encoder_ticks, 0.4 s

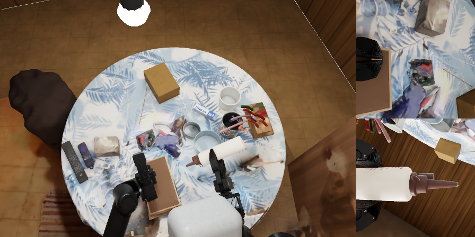R joints 21 -30 37 -124 115 36 9, 414 -115 276, 98 18 10, -17 44 88, 53. L joints 3 20 -11 -125 79 54 79, 408 192 104, 56 15 -82, 26 -97 0, 0. Camera 72 58 1348, 42 -3 -91, -6 -100 0
2288,1710,2475,642,3361,2454,2146,53,2081,2274,1919,625,2952,2661,2946,0

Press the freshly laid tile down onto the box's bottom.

2288,1710,2475,642,3361,2454,2146,13,2086,2276,1918,629,2940,2656,2932,0
